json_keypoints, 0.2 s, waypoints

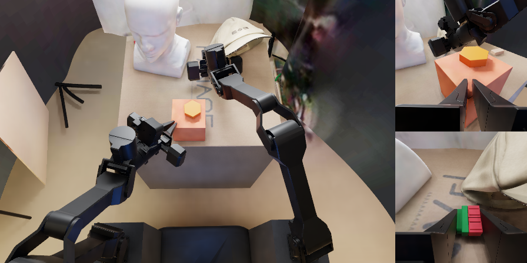R 615 -29 14, 83 11 -55, 13 -99 0, 24. L 320 94 109, 74 -59 -31, -63 -78 0, 6. Camera -8 24 785, 41 0 -91, -1 -100 -1
{"right": {"points": [515.9, -42.2, 79.7, 612.5, -7.2, 14.0, 618.2, -50.5, 13.8]}, "left": {"points": [230.6, 165.9, 146.1, 311.4, 84.4, 108.7, 327.6, 104.6, 108.8]}}

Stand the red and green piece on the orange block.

{"right": {"points": [515.8, -42.5, 79.8, 612.4, -9.3, 13.7, 617.6, -48.9, 13.5]}, "left": {"points": [229.4, 164.8, 144.0, 309.9, 84.2, 103.9, 326.2, 104.7, 104.0]}}
